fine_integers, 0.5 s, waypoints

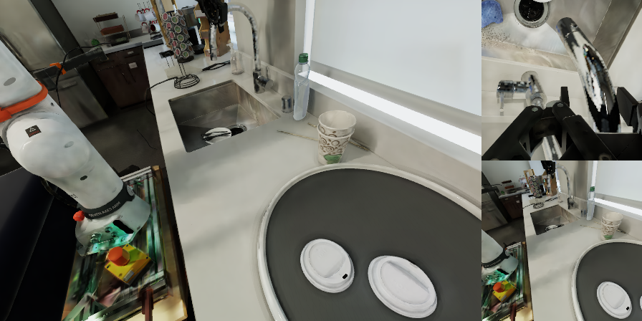R 525 355 320, 12 38 -92, -33 89 33, 51. Camera 276 -495 435, 20 71 -67, 91 -39 -15
52544,35477,31986,-4482,28733,5463,5136

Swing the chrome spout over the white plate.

52237,37881,32147,-4523,28724,5433,5046
